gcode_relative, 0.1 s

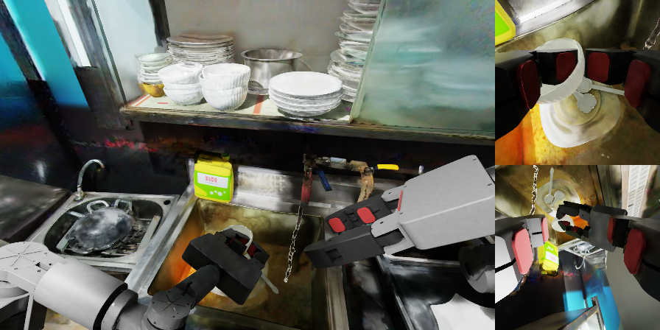R 455 -166 450, 24 62 -75, -80 57 21, 106. L 621 -2 201, 72 -28 -63, -54 -80 -26, 2. Base. Head 0 35. Camera 131 0 876, 81 1 -58, 1 -100 0

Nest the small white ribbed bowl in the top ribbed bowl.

T2 G91 G1 X-6.4 Y2.0 Z10.4 A0.5 B0.7 C-0.5 S0.0
